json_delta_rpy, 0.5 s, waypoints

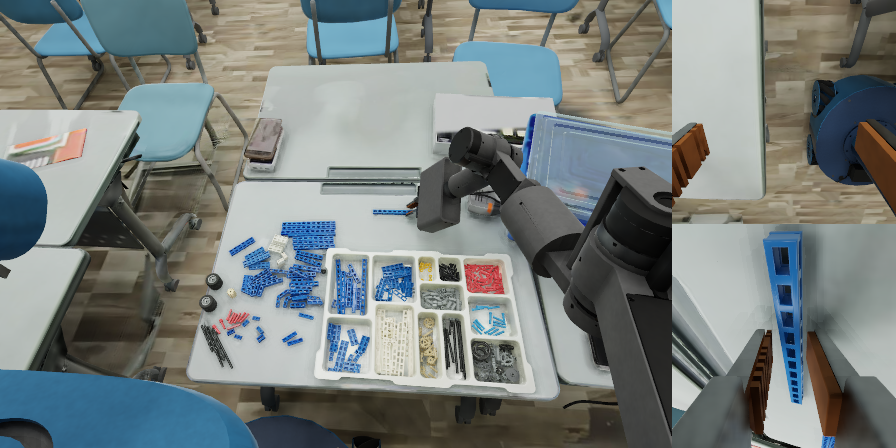R 594 -303 20, 27 43 -86, -96 8 -26, 16. L 305 434 224, -2 -3 -100, 7 -100 2, 68. Camera 79 -212 749, 54 10 -84, 7 -100 -7

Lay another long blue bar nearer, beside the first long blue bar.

{"right": {"position": {"x": -10.5, "y": 41.4, "z": 32.2}, "rotation": {"roll": -0.6, "pitch": -0.5, "yaw": 1.5}}, "left": {"position": {"x": -0.1, "y": -0.2, "z": 0.0}, "rotation": {"roll": 0.0, "pitch": 0.1, "yaw": 0.0}}}
